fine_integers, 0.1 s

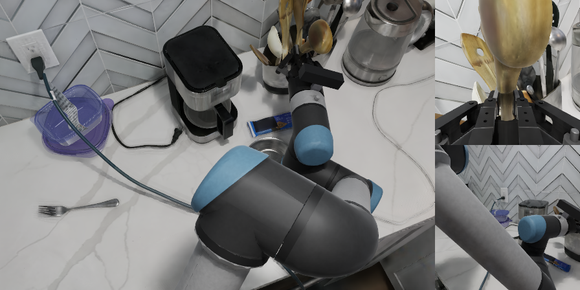R 672 -473 206, 91 -37 -18, -41 -86 -31, 16. Camera 119 -49 1025, 43 -16 -89, -36 -93 0
67154,-47280,20596,22329,-8148,19892,1608

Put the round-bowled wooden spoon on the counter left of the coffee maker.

66510,-47526,22180,22343,-8166,19859,20
